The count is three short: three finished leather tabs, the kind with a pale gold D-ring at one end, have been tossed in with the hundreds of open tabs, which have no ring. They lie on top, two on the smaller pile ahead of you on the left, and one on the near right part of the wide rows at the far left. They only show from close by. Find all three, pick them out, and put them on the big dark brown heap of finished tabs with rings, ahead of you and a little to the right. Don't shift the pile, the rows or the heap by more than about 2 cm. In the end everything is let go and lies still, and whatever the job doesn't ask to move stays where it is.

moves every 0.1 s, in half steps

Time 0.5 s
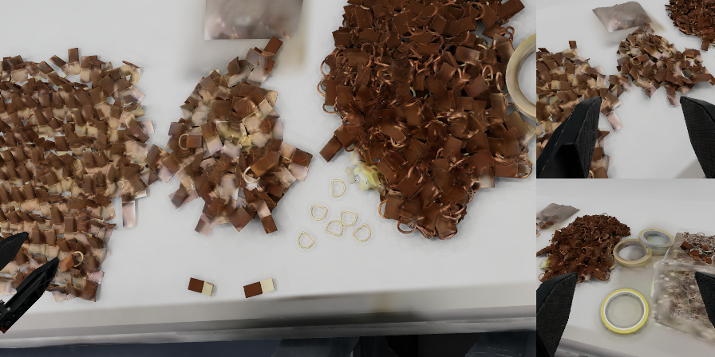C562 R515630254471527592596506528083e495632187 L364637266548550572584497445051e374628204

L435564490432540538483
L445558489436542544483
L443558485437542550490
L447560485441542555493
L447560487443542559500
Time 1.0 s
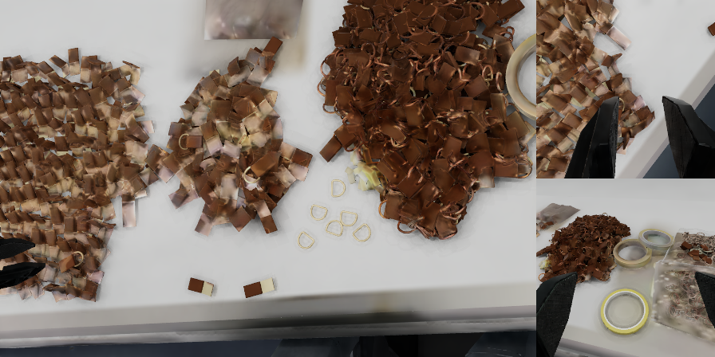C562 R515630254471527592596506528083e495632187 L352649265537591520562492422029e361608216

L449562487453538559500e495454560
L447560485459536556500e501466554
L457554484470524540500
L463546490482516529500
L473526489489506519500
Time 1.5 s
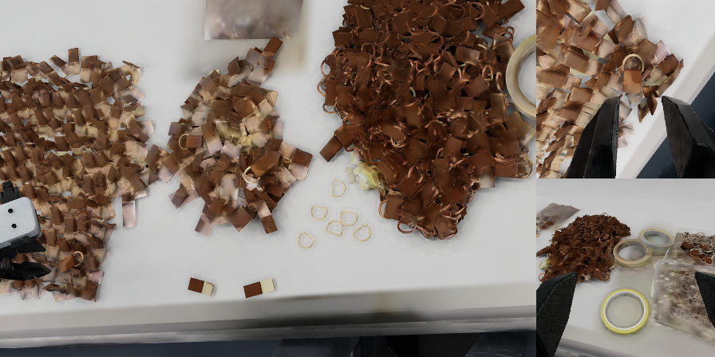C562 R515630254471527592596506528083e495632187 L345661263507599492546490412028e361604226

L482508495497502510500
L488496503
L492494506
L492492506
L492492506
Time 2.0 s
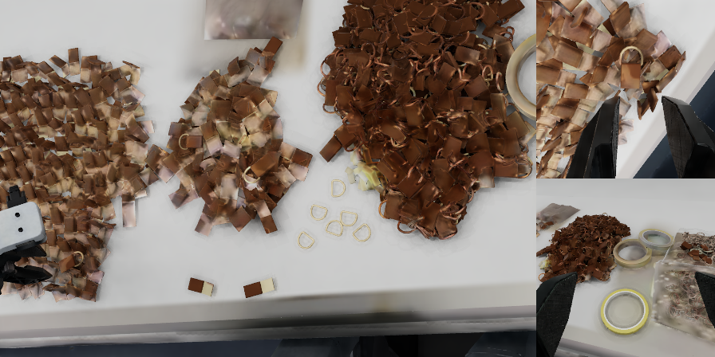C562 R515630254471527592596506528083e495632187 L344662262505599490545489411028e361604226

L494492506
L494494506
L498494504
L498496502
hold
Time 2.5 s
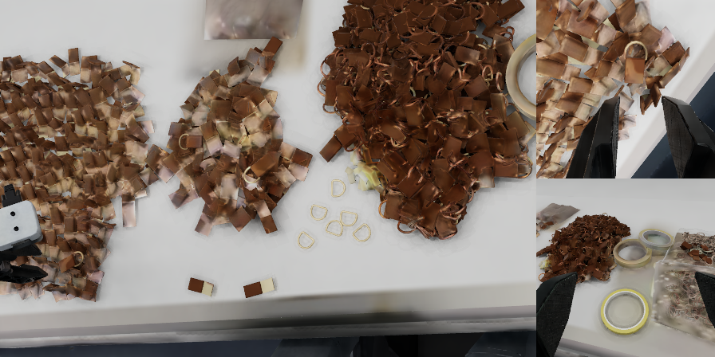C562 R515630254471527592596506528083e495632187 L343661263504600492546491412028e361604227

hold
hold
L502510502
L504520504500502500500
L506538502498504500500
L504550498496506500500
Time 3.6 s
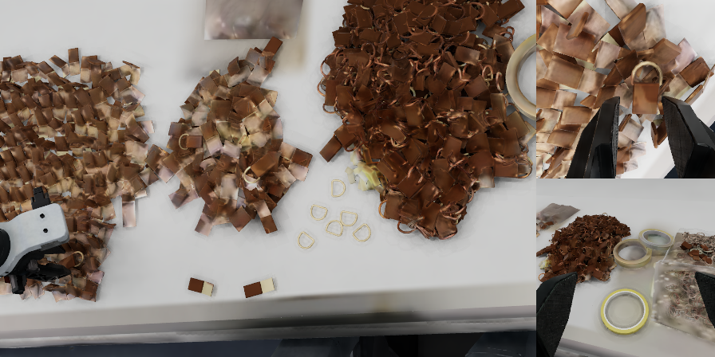C562 R515630254471527592596506528083e495632187 L343671264503600492543491410028e362610229

L502510496
L504506496500500498472
L504506496500500498472
L502504502502500500484
L500504502502498500484
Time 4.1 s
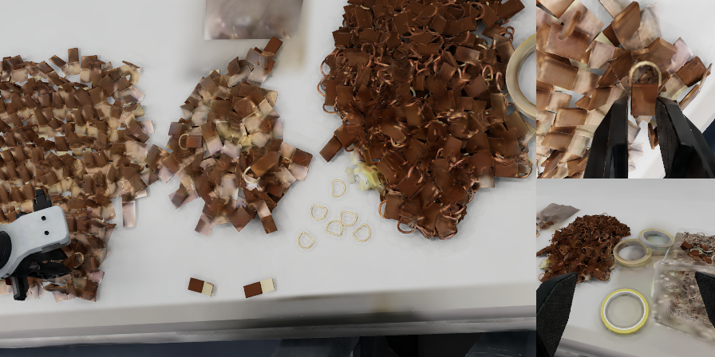C562 R515630254471527592596506528083e495632187 L344672263504599491542490410017e362609229

L502504502500500500484
L502496502
L502488502
L502474502
L502460502
L502460502
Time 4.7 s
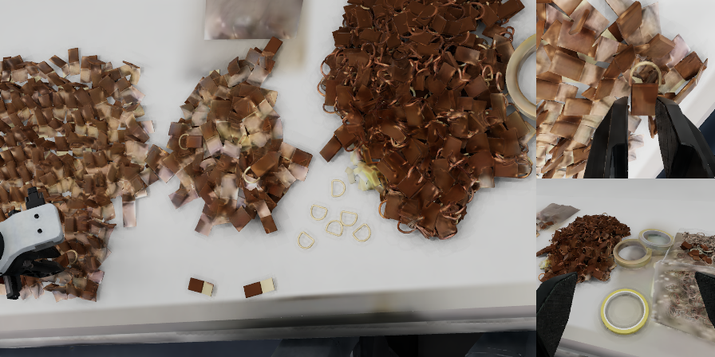C562 R515630254471527592596506528083e495632187 L343668264503600492543491410017e362607228

L504468500
L504480500
L502488496e498482500
L502494498e500486502
L502496496
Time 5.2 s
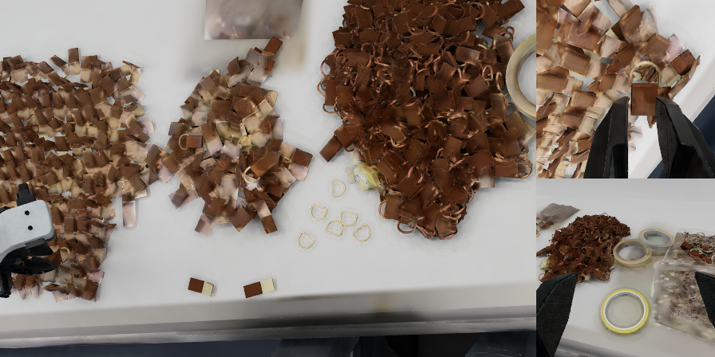C562 R515630254471527592596506528083e495632187 L344665264503600492543492410017e361604228

L502498494
L500496494
L500496496
hold
hold
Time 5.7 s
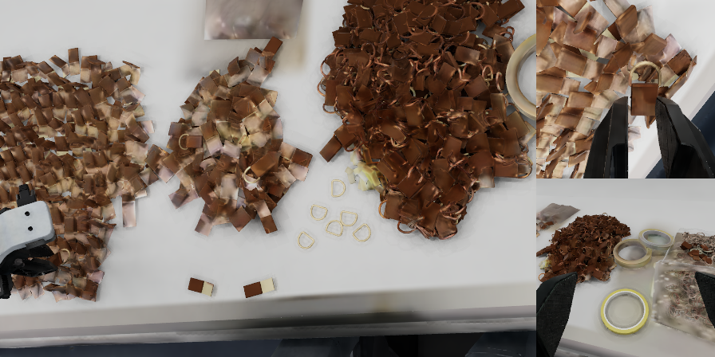C562 R515630254471527592596506528083e495632187 L344665264504600491543491410017e361603228

hold
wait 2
L523494509502500500490
L547490515504502500490
L590484533508506500490
L623480543510510497490
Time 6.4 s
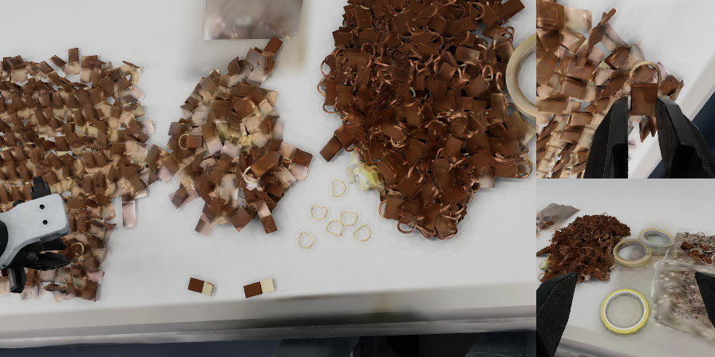C562 R515630254471527592596506528083e495632187 L354663267504600493540492409017e362601229

L645478550512514497490
L651478550514514499490
L649486542512514501490
L644490536510514503490
L640492536510514503490
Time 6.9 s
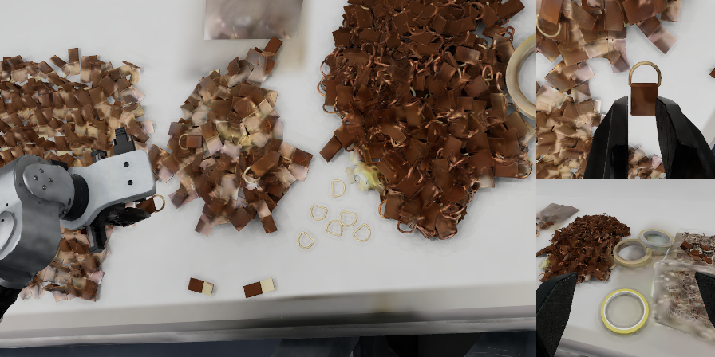C562 R515630254471527592596506528083e495632187 L389658280508600504528502404017e366607240

L638494536510512503490
L638496538508512504490
L638496540508510504490e598500603
L637500544510510503490e611494590
L637504544508508504490
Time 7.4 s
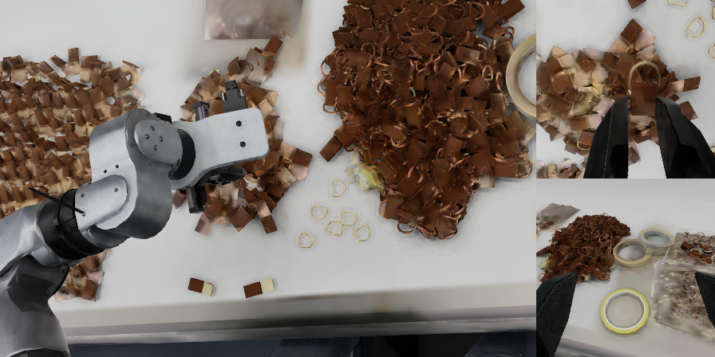C562 R515630254471527592596506528083e495632187 L423656289511599510517508402017e386611261

L639506546508506504490
L637502554510506501490
L627506555512504501490
L615508556512504501490
L595512549512502501490
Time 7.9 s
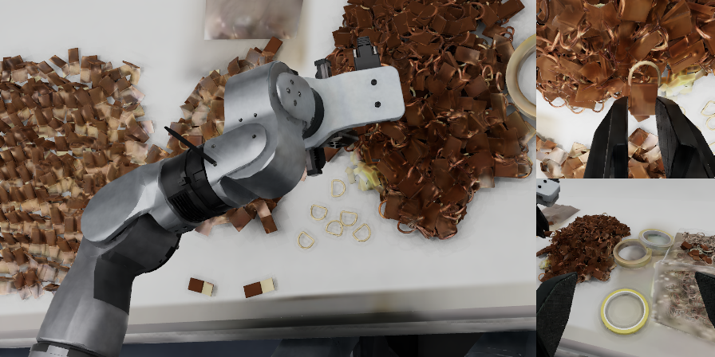C562 R515630254471527592596506528083e495632187 L453660297511599511512510401017e415612267

L577516546512502501490
L550518533510502501490
L532516526510502501490
L515506519508502502514
L513494511508506502512
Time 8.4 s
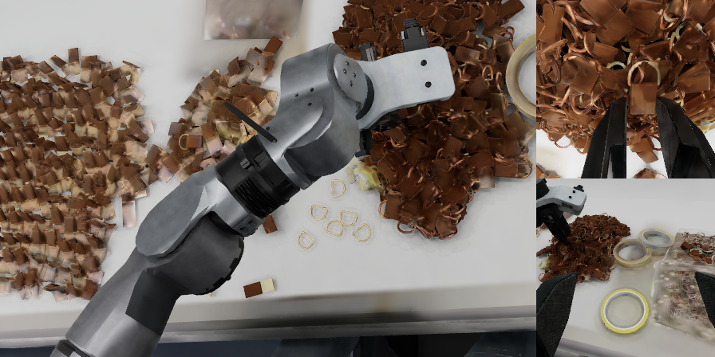C562 R515630254471527592596506528083e495632187 L460665301511599511515510402022e429611263

L513490509510508501509
L511488515514508501500
L506490508508506504500
L510490503506506504500
L508490504506506504500
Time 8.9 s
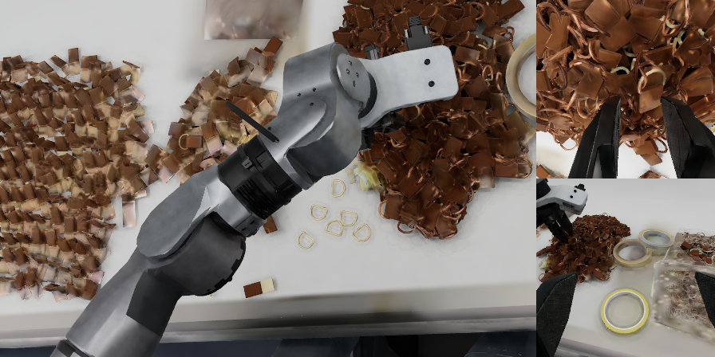C562 R515630254471527592596506528083e495632187 L461665302512598514513513402027e429611262

L506492504504504502500
L502494504
L502496502
hold
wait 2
L494482498496496500500
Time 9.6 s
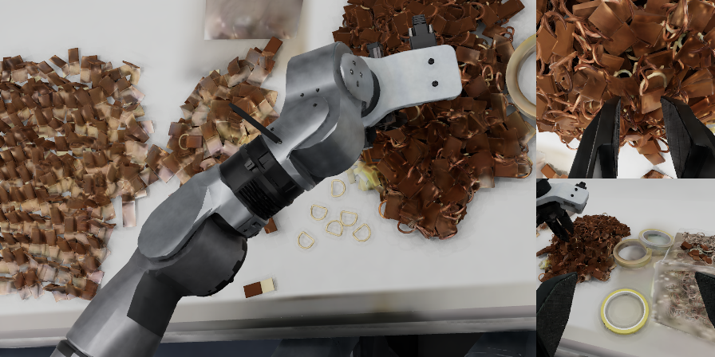C562 R515630254471527592596506528083e495632187 L462663302511598515511514402027e429610263

L488464497492490500500
L455454488482476507500
L427456478471462512500
L398476470467456518500
L388492460467454522500
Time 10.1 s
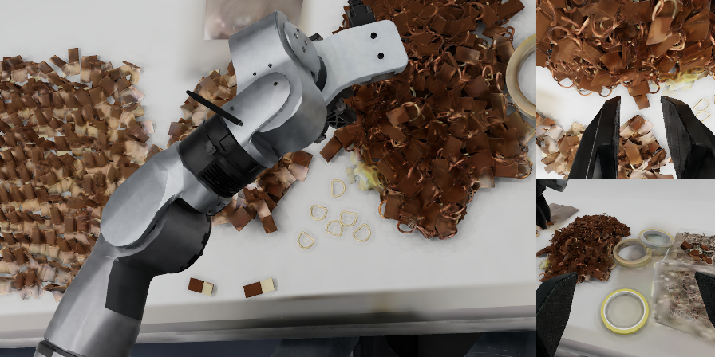C562 R515630254471527592596506528083e495632187 L447655300501600502533502406027e423605266

L381508459471454524500
L381520457471454526500
L396526462477460523500
L410526465481462521500
L434522474487472515500
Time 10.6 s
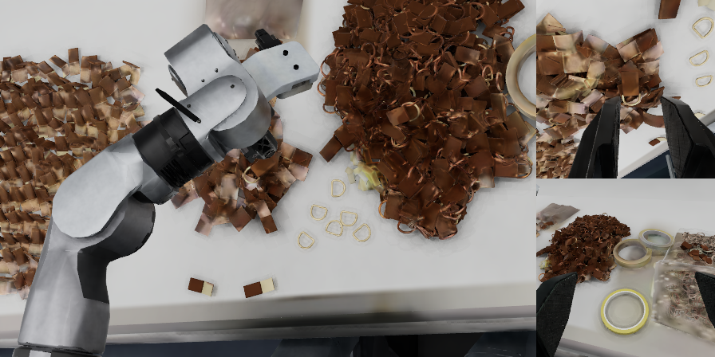C562 R515630254471527592596506528083e495632187 L423658294484598484560497420027e412604269

L451518479491478511500
L475512487494488504500
L487506491496492500500e496492502
L494504494498494498500e498490502
L500502494498494498500
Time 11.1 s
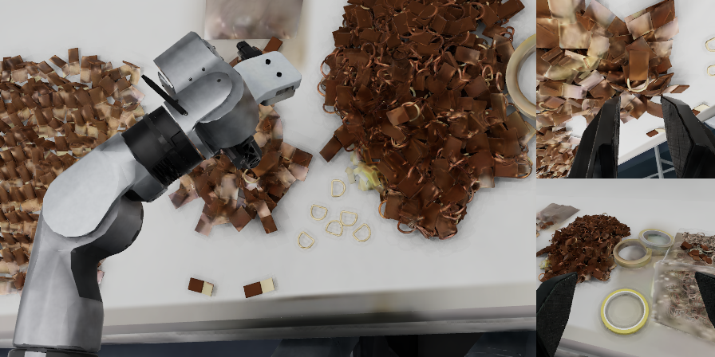C562 R515630254471527592596506528083e495632187 L419659292482596480564496424027e410604269

L500502496
hold
hold
hold
hold
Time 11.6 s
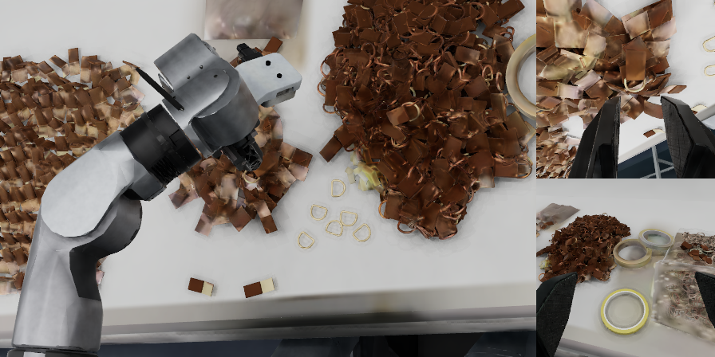C562 R515630254471527592596506528083e495632187 L419659291483596479565496424027e410603269

hold
hold
hold
hold
L500510500
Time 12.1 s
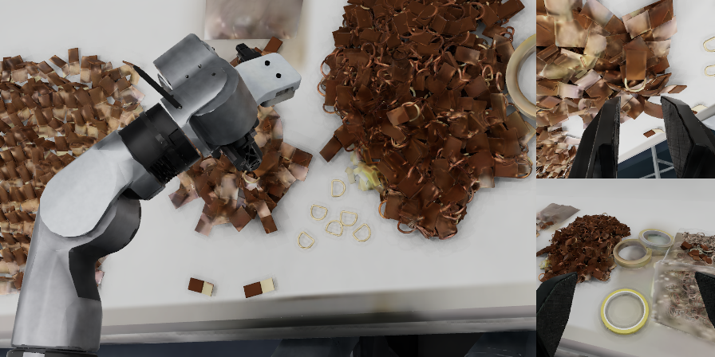C562 R515630254471527592596506528083e495632187 L419659291483596480566496425027e410603269

L500520502
L500538500502498500500
L500548500
L498544500502500502500
L498536500
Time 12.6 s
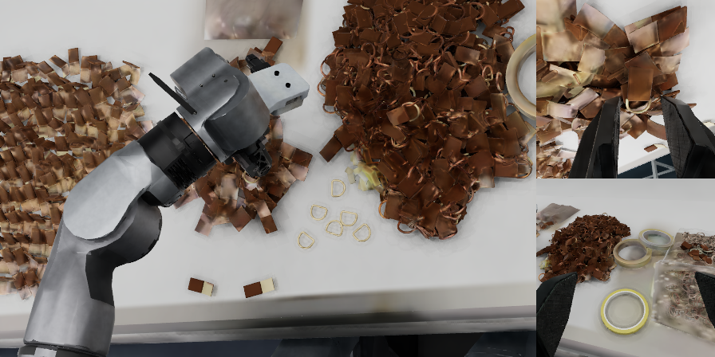C562 R515630254471527592596506528083e495632187 L418667291482596480567497426027e412608268

L498526500
L498520498
L500512498
L500510498
L502508498500502500473
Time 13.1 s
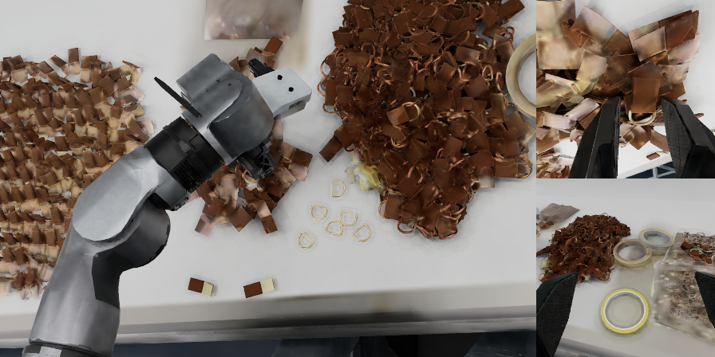C562 R515630254471527592596506528083e495632187 L417670291481596481567498426022e412611268

L500506498500502500473
L504506494498502498483
L504506494498502498483
L504504496498500498483
L504496496
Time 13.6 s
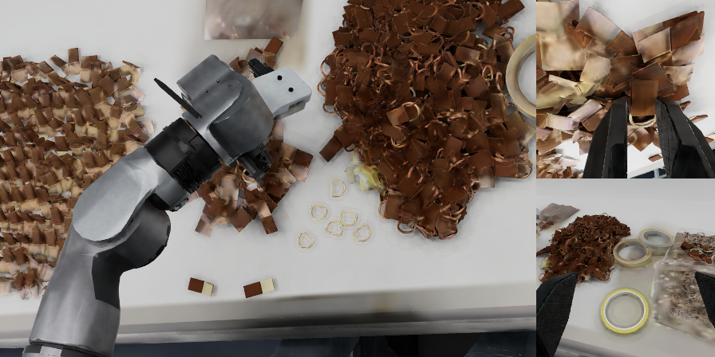C562 R515630254471527592596506528083e495632187 L417670291481596481567499426017e412610268

L504488496
L504474498
L502462502e494462508
L500462504e496462508
L500472500
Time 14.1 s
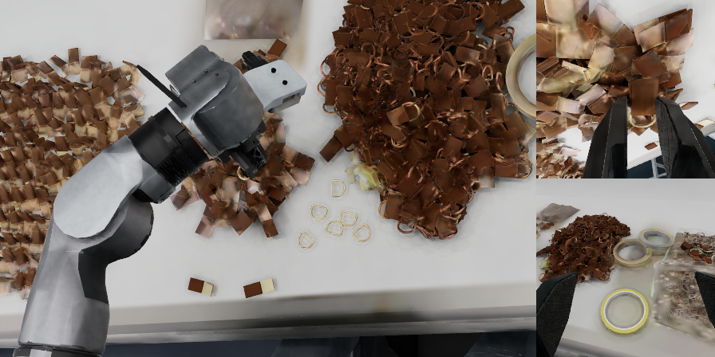C562 R515630254471527592596506528083e495632187 L418665291483597480567497426017e411606269

L498486498
L498492502
L498494502
L498494504
L500494504
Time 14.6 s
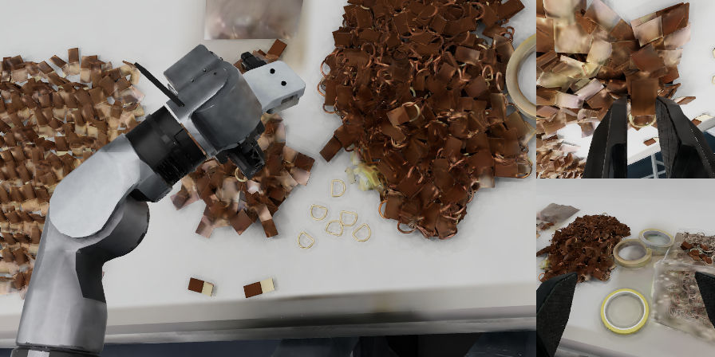C562 R515630254471527592596506528083e495632187 L418664291482596480567497426017e411605269

L498494504
L498496504
hold
hold
hold
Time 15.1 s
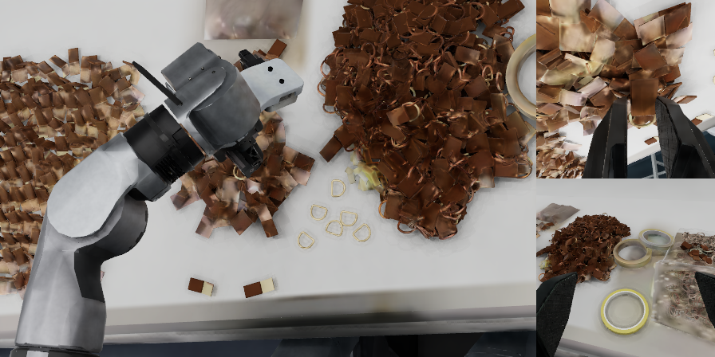C562 R515630254471527592596506528083e495632187 L418663291482596480567497426017e411604269

hold
L521490509504506494490
L539478516505512488490
L576464530511526479490
L602458540515536475490
L619462547521546475490
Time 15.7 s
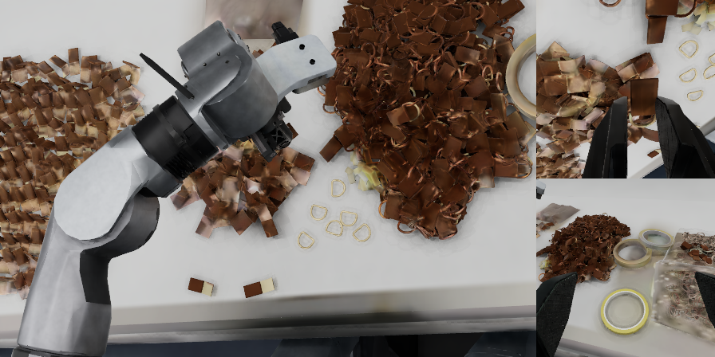C562 R515630254471527592596506528083e495632187 L433657297491599490552496415017e417601268

L615468554527550476490
L603484552531548480490
L591496551531548482490
L568514542529540486490
L550528537525534489490
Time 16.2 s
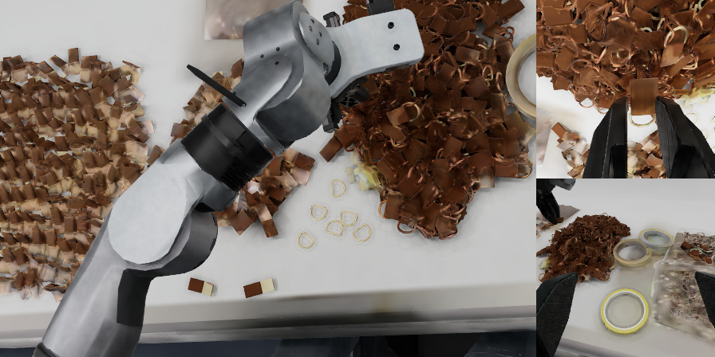C562 R515630254471527592596506528083e495632187 L455656306506599512519510402017e430601264

L527536523516522493490
L515536513510514495490
L499520510506506500514
L498510504504502502511
L498504502502502502508
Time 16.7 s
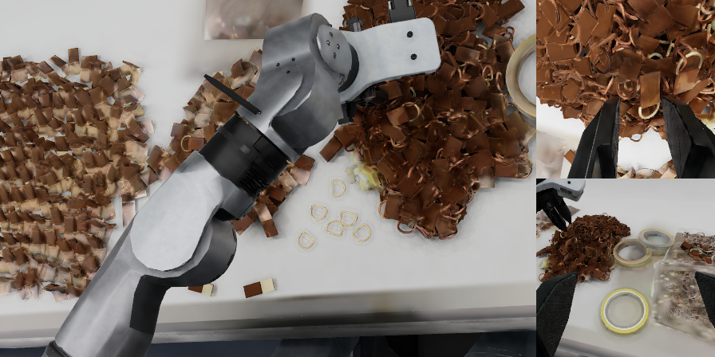C562 R515630254471527592596506528083e495632187 L458660308511598517511516402027e432604263

L496506500
L496506500
L496506500
L496504500
hold
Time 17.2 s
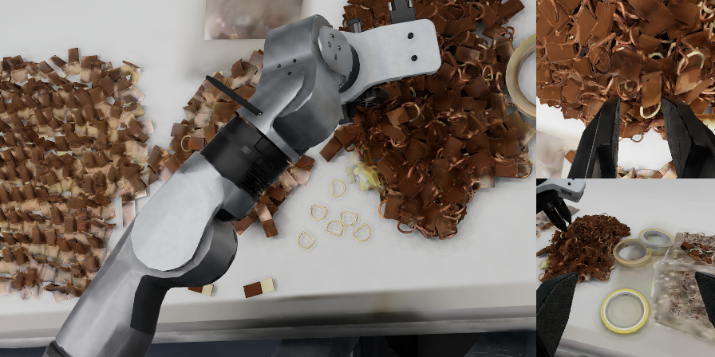C562 R515630254471527592596506528083e495632187 L458661308510598517511516402027e431604263

hold
hold
hold
L490482499494498498500
L482466497486498497500
L449458487473506491500
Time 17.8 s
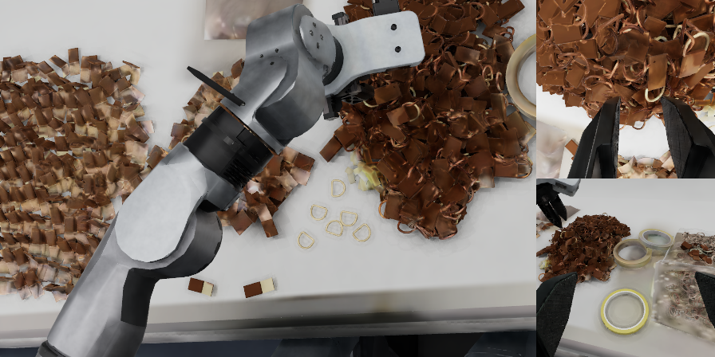C562 R515630254471527592596506528083e495632187 L454658309510599512512511401027e426603265

L425460478463514486500
L396474472469524482500
L399494458475534477500
L391504458493536480500
L398504464505536482500
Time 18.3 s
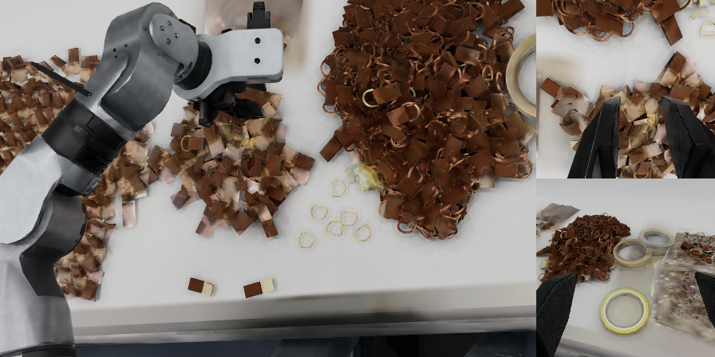C562 R515630254471527592596506528083e495632187 L423656304519598494501494400027e395600267

L400508470518532491500
L397508478524524501500
L407508485525518509500
L419510489521514513500e447504455
L446506495515508511500e468508470
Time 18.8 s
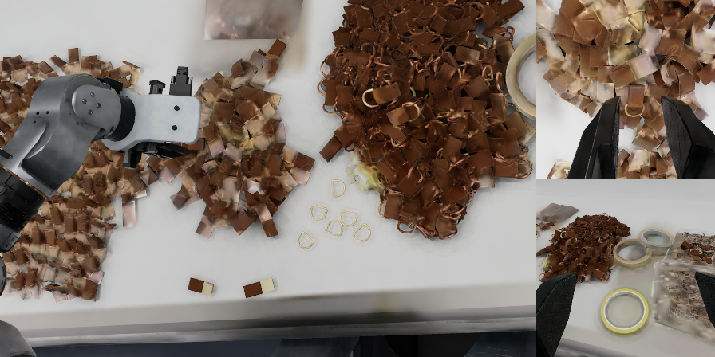C562 R515630254471527592596506528083e495632187 L397660298511599503489505401027e376599256

L462498504512504507500
L489488513510504501500
L500490508506502498500
L508490508506500496500
L508490508504500496500
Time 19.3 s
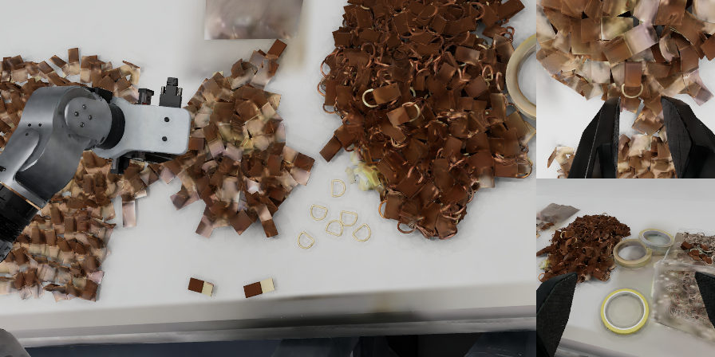C562 R515630254471527592596506528083e495632187 L394660298508599507486508401027e373600254

L506490508504498496500
L506490508504498496500
L506492506
L504496504
hold
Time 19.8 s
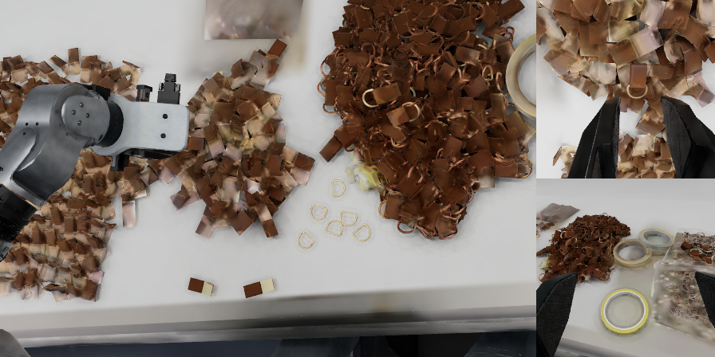C562 R515630254471527592596506528083e495632187 L394659299509599508487510401027e373600254

hold
hold
L500510500
L500520502
L500536504
L500544504502502500500
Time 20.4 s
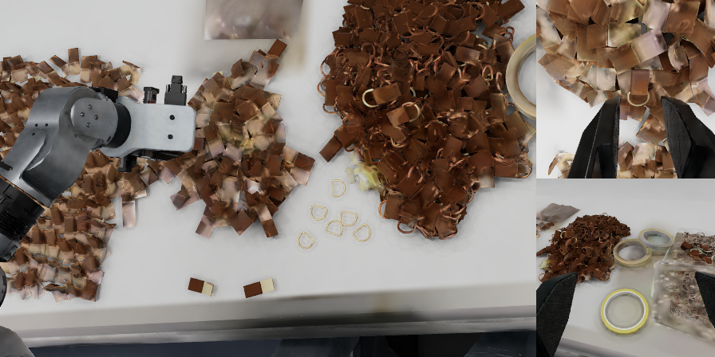C562 R515630254471527592596506528083e495632187 L395663299510599509487510401027e374602255

L498544504
L496538504
L498526504
L496520502
L496512502
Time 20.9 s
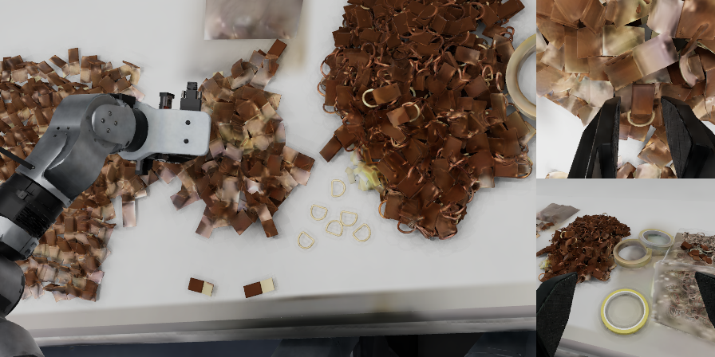C562 R515630254471527592596506528083e495632187 L395670300511599509487511401027e376605256

L496508500
L496506500500500502472
L498506498500500502472
L498504500500500502486
L500504500500502500486
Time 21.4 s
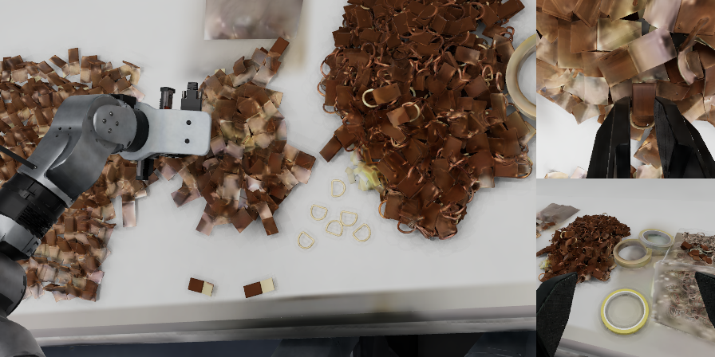C562 R515630254471527592596506528083e495632187 L395670300510599510488511401015e376605256

L500502498500502500486
L500494498
L500486498
L498472498
L498460500
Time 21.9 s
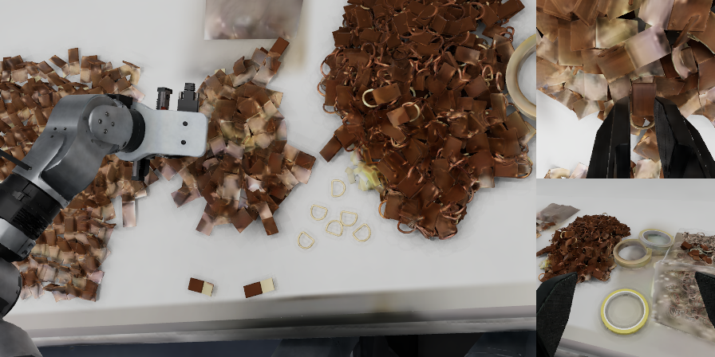C562 R515630254471527592596506528083e495632187 L394668300510599509486511402015e375604255

L500462500
L504468500
L506480502
L504488504
L502492504
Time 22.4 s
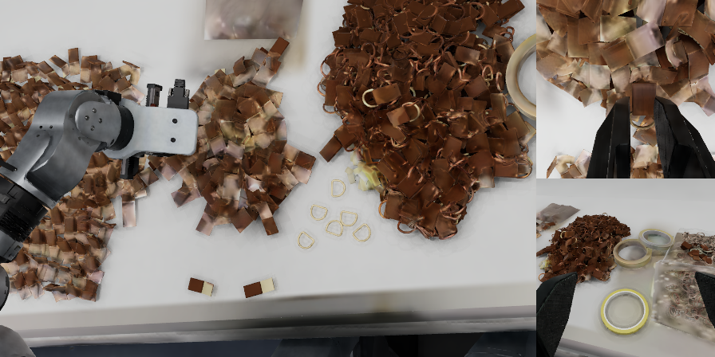C562 R515630254471527592596506528083e495632187 L394664299509599509486510402015e374602255

L504492504
L504492504
L502492504
L502494504
L500496502
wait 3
L522494499
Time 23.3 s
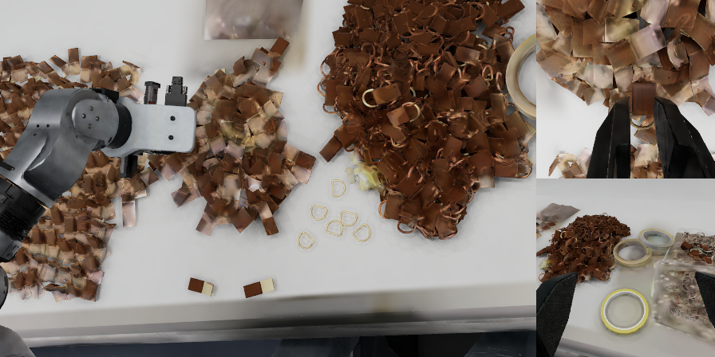C562 R515630254471527592596506528083e495632187 L395663300510599510487511401015e375602255

L544490496
L584486491
L611482486
L631482485500496500490
L633482482502492500490
